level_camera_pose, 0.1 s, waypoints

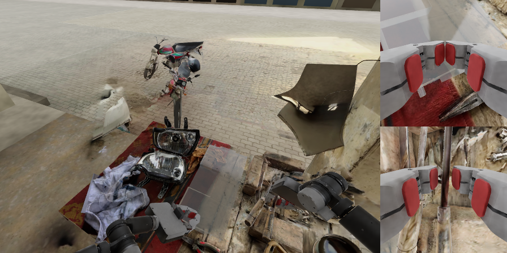R 405 836 453, -2 93 37, 82 22 -52, 32. L 26 865 394, 58 70 41, 58 0 -82, 12. Base. Camera 903, 0 63 77, 100 0 0
R601709363498593537582522448032 L507716348558570541558500418012 B500500500

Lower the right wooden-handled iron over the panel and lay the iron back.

R601710363498593537582523448026 L506717348558570541558499418013 B500500501
